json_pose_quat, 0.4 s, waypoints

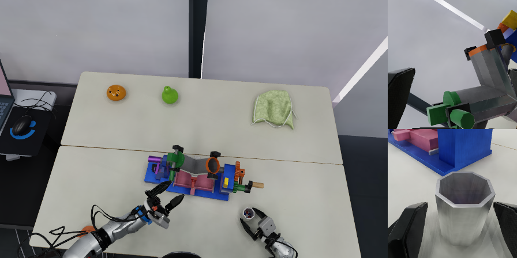R 259 -210 29, 72 65 -24, 67 -75 0, 59. L 285 52 219, 60 -77 23, -24 -44 -87, 81. Camera 39 -18 1109, 47 3 -88, 6 -100 0
{"right": {"position": [0.259, -0.210, 0.029], "rotation": [0.220, -0.737, -0.280, -0.575], "gripper": 0.059}, "left": {"position": [0.285, 0.052, 0.219], "rotation": [0.073, -0.333, 0.525, -0.780], "gripper": 0.081}}

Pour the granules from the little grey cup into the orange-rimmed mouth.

{"right": {"position": [0.271, -0.198, 0.022], "rotation": [0.218, -0.740, -0.277, -0.572], "gripper": 0.019}, "left": {"rotation": [0.072, -0.332, 0.525, -0.780]}}
